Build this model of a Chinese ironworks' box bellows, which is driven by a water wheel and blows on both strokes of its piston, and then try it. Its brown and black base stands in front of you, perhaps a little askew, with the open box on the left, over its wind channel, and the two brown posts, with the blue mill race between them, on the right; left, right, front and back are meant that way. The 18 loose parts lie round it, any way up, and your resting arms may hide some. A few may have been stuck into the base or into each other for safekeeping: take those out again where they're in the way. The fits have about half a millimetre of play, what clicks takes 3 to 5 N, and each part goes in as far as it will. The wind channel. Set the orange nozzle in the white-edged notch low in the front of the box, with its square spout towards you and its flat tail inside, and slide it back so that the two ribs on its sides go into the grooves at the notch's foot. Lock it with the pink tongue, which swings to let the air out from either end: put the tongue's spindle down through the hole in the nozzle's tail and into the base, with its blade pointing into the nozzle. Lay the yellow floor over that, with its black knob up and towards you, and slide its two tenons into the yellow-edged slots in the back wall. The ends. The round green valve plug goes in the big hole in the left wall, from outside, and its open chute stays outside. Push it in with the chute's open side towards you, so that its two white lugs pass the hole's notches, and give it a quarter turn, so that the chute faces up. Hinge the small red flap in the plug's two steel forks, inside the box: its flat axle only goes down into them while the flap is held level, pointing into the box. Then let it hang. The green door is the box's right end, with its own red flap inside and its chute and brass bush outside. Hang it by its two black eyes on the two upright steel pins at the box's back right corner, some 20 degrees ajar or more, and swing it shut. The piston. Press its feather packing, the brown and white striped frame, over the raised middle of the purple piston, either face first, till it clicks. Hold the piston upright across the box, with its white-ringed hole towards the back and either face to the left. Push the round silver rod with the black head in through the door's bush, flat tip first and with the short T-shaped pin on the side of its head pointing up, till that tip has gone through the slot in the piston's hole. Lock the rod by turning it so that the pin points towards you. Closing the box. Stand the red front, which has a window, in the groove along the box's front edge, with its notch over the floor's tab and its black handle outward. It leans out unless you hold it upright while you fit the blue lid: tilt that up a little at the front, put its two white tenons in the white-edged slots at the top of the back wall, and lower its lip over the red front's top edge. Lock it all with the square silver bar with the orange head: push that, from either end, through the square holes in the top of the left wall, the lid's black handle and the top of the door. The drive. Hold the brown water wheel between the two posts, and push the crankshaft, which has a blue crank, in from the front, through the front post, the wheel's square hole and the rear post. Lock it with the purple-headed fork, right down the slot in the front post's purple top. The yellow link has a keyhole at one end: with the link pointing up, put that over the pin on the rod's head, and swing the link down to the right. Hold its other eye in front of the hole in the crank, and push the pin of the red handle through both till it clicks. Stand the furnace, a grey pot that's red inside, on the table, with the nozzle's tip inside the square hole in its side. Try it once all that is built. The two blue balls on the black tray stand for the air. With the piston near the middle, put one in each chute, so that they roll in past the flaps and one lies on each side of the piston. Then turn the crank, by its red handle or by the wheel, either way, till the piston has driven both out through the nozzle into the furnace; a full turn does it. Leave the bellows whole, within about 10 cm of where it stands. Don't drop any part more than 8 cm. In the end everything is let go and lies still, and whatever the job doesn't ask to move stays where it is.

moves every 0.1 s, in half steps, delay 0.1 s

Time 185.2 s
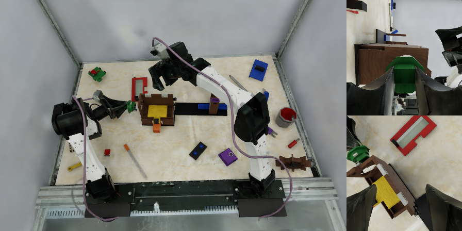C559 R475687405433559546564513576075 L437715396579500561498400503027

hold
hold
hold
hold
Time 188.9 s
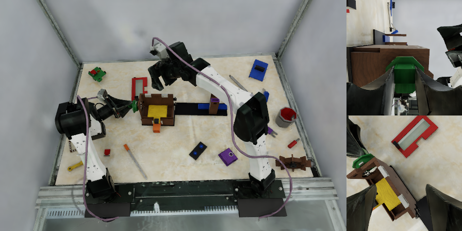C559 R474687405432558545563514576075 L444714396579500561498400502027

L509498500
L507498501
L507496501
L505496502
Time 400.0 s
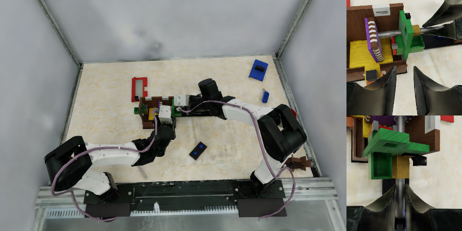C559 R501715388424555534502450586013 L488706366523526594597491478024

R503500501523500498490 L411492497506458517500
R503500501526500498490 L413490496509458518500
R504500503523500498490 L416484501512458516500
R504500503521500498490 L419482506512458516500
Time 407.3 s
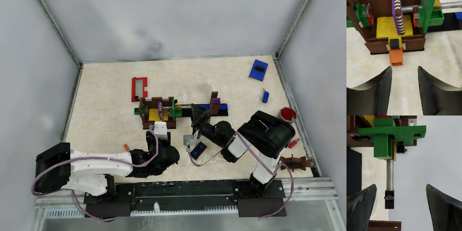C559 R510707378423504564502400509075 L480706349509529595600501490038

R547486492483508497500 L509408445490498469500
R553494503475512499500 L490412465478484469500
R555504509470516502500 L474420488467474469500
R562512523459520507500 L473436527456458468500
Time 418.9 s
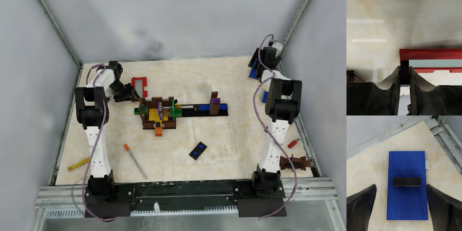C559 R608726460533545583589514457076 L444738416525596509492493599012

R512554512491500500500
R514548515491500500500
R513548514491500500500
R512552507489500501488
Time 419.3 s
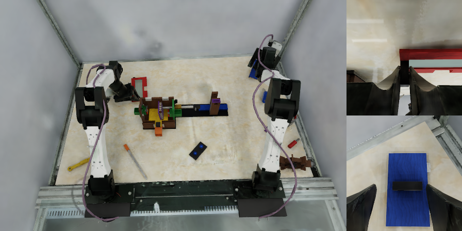C559 R608726462533544583589514457076 L444738416525596509492493599012

R512556501488500499488
R510558497487500500491
R508558498487498500500
R508556498487500500500
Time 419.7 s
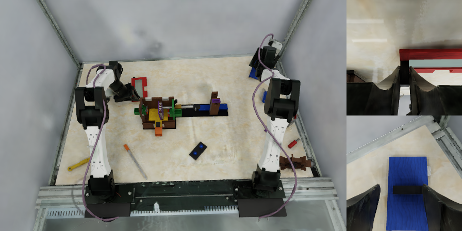C559 R609727463533544583589514457064 L444738416525596509492493599012

R510554497487500500500
R508550494487500502500
R505536491491500500500
R502528490492500502500
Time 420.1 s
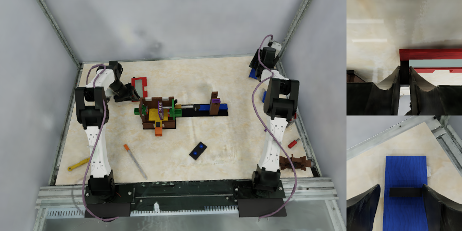C559 R610730463533546583589513457064 L444738416525596509492493599012

R500528491492500502500
R500526491492500502500
R498526492494500501500
R497526490494500501500
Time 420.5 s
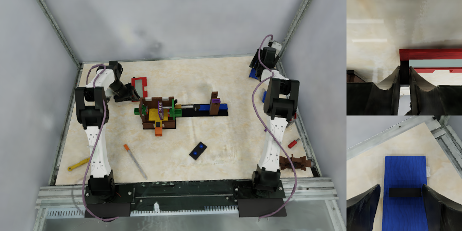C559 R610730464533546583590513457064 L444738416525596509492493599012

R497526490494500501500
R497524490494500501500
R497524490494500501500
R497524490494500501500
R497524490494500501500
R498522492495500503500
R498524492495500503500
R498522492495500503500
R497522490495500503500
R498522492495500503500
R498522492495500503500
R497522490495500503500
R499516494
R500508496498500501500
R501506497498500501513
R499504498498500501513
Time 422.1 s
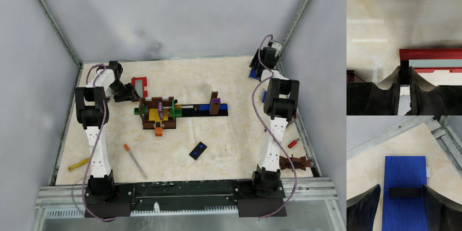C559 R610730464532545583590513458067 L444738416525596509492493599012

R503504496498500501509
R506494499
R506470504506502499500
R506474504506502499500
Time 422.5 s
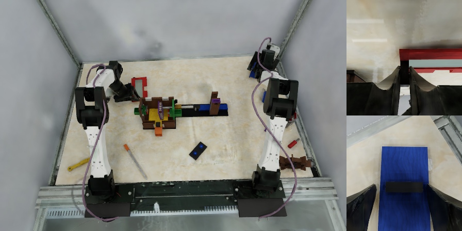C559 R610735462532549581590511458076 L444738416525596509492493599012

R505478502
R506482499504502500500
R506484499
R505484497
R505484497
R505484497
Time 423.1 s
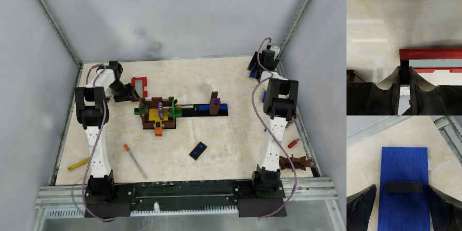C559 R610735462532548582590511458076 L444738416525596509492493599012

R505484497
R505484497
R505486497
R505486497
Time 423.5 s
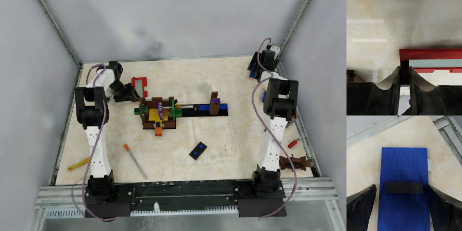C559 R610735462532548582590511458076 L444738416525596509492493599012

R505486497
R505486497
R505486497
R504486498
R504486498
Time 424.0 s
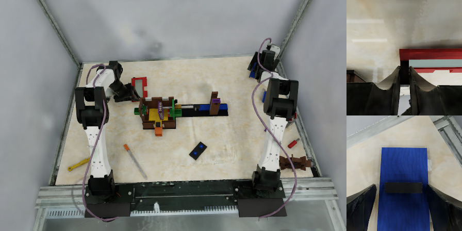C559 R610735462532548582590512458076 L444738416525596509492493599012

R502486499
R500486500
R498486501
R495486504
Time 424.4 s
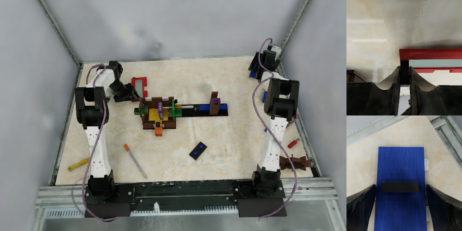C559 R611735461532549581590512457076 L444738416525596509492493599012

R495486504
R495486504
R496486506
R496488506
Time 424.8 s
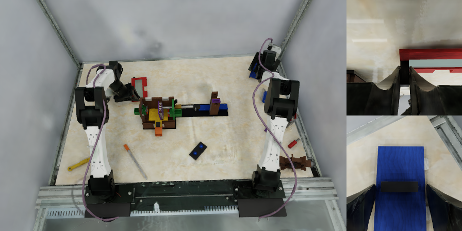C559 R611735461532550581590512457076 L444738416525596509492493599012

R496486506
R496488506
R496482506
R495478507
R496478506502500499490
R499478507504500498490
R503476510505500497491
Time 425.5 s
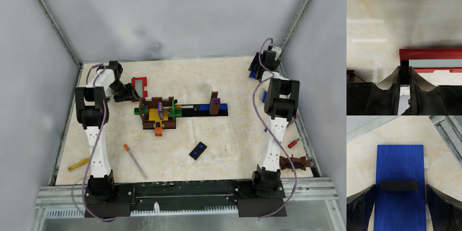C559 R611736460532551580589512456068 L444738416525596509492493599012

R502476513505498497500
R500476513507498496500
R500476513507498496500
R500476513507498496500
R503476514507498496492
R502476513507498496492
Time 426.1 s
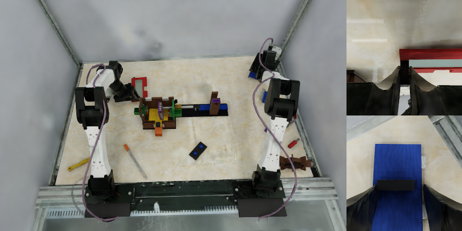C559 R611736460533552579589512456064 L444738416525596509492493599012

R502476513507498496495
R502478513508498498495
R502478513508498498495
R502478513508500498489
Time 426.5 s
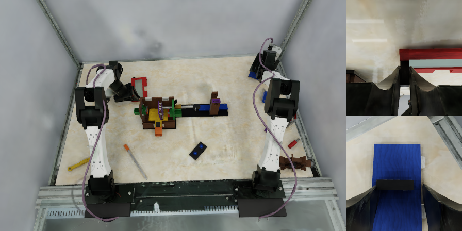C559 R611735460533551579589511456064 L444738416525596509492493599012

R501482511506500499490
R500484509506500499490
R501488506504500500494
R501494502
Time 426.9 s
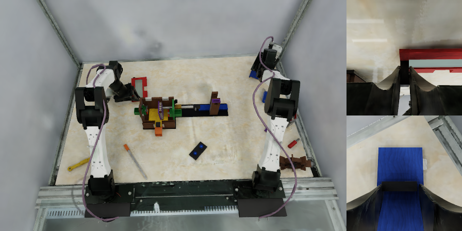C559 R611733462533549581589512456053 L444738416525596509492493599012

R498498501
R500500500
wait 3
R498502501
R499504503
R497506504
R497508504
R498510501
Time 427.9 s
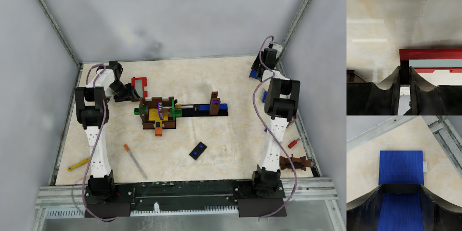C559 R611732462533548581589512457053 L444738416525596509492493599012

R498514501
R497514499
R497514499
R497514499
R497514499498500501493
R497514499498500501493
R497514499498500501495
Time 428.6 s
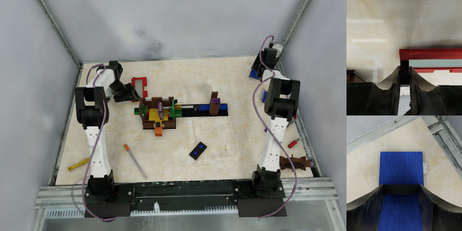C559 R611732462533548581589512457050 L444738416525596509492493599012

R497514499
R497512499
R497512499
R497514499497500499460
R497512499
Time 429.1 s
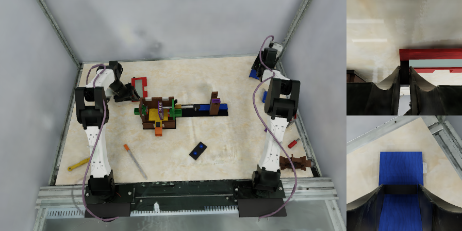C559 R611732462533548581589512457050 L444738416525596509492493599012

R497512499
R499512498
R499512498
R499512498
R499512498
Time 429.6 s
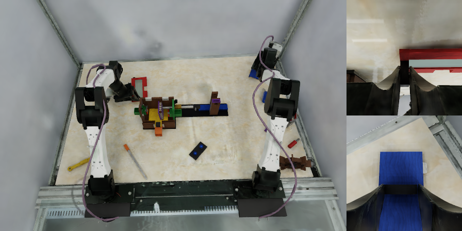C559 R611732463533548581589512457050 L444738416525596509492493599012

R501512497
R500512496
R500512496
R500512496
R500510496
R500510496
R500510496
R500510496
R500510496
R500510496
R500510496
R500510496498500501514
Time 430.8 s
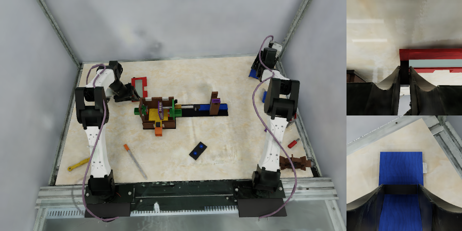C559 R611732463533548581589512457050 L444738416525596509492493599012

R500510496498500501509
R500510496498500501508
R501494497
R500484500
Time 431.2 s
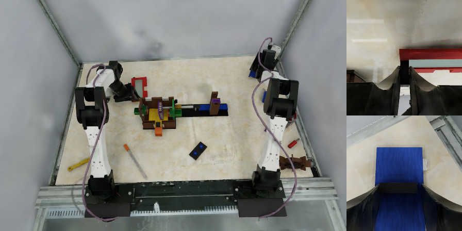C559 R611735462533549581589511456058 L444738416525596509492493599012

R499484498
R499484498
R499484498
R499484498
R499490498
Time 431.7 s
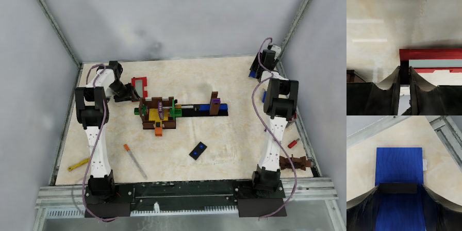C559 R611735462533549581589511456058 L444738416525596509492493599012

R499494498
R500498500
R500500500
hold
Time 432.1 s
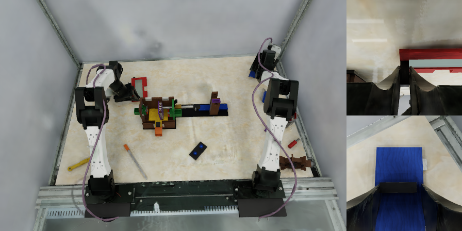C559 R611735462533548581589511456057 L444738416525596509492493599012

hold
R498500501500500500495
R498500501500500500495
hold
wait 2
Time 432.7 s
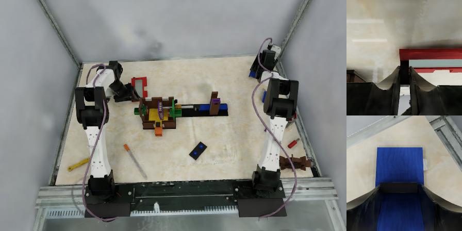C559 R611735462533548581589511456054 L444738416525596509492493599012

hold
R500500500498500501492
R500500500500500500492
R500500500498500501494
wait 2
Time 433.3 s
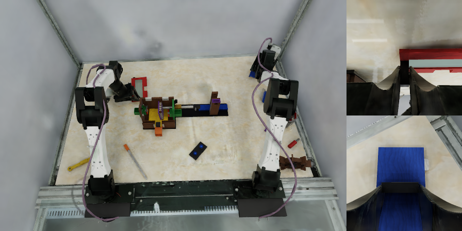C559 R611735462533548581589512457050 L444738416525596509492493599012

hold
R502500499500500500460
hold
hold
hold
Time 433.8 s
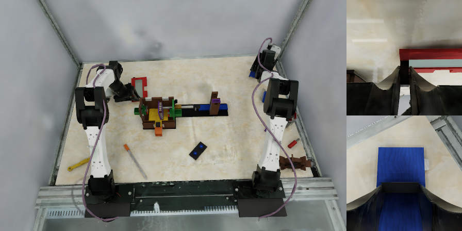C559 R611735462533548581589512457050 L444738416525596509492493599012

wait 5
R500480500 L500480500
R500458500 L500458500
R500436500 L500432504
R498416501 L499410512505500502490
R485398505502492499490 L496378520515500508490
R472382511505486497490 L495358518522502514490
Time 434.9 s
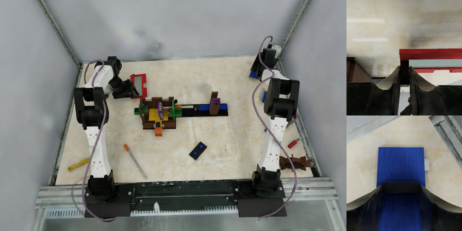C559 R610734460532555577589510456050 L444728418525596510492492599012

R445376516506474495490 L503340505533506526490
R422374518507462492490 L513332494541508533490
R381378511503444492490 L530338470545514542490
R350386502500430491490 L540346458550518547490
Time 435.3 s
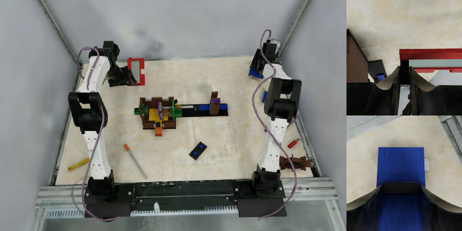C559 R602726458522561576594508466050 L447702418515595528498472596012

R334392488498420492490 L543370439550520551490
R326396476499416494490 L543396423549522554490
R330400463501414497490 L539418416550524556490
R335402454504412498490 L535424416554526556490
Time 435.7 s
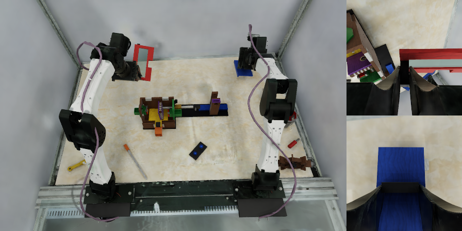C559 R577720452494569572600506502050 L457680401502588548520453586012

R339404445505412502490 L528434411558530559490
R340402438508412503490 L521440405562530559490
R342400428510412506490 L511456403566532561490
R344400418512412510490 L503468405568534562490
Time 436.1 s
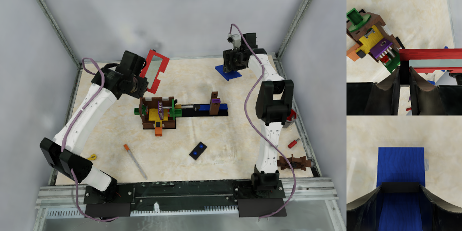C559 R554714441466573559591511540050 L465671378497573568551442564012

R351398408514412515490 L491490418571534563490
R357398403516414519490 L484504430571532563490
R362396396518416523490 L480526450570528566490
R366396390517416525490 L481536465570524566490
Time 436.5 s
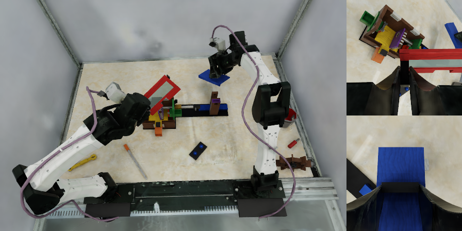C559 R534706426442572539569517571050 L464675357503550586580448528012

R372394380517418530490 L481558489562520568490
R377394375517420534490 L482572504556516568490
R388390370517422539490 L477582527542508564490
R395390367514424542490 L476588538532504560490
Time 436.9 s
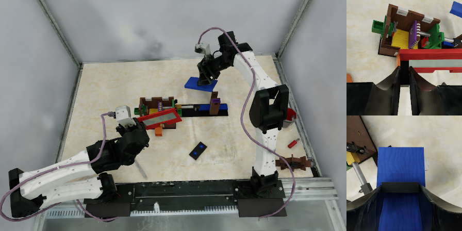C559 R517696408425564514537523590050 L460692352506531595597476501012

R413400382513436540490 L477568540520502546490
R428408399512446539490 L479552539512500534490
R453426436512464530490 L487528542510498520490
R472440465512476525490 L498520541505500511490
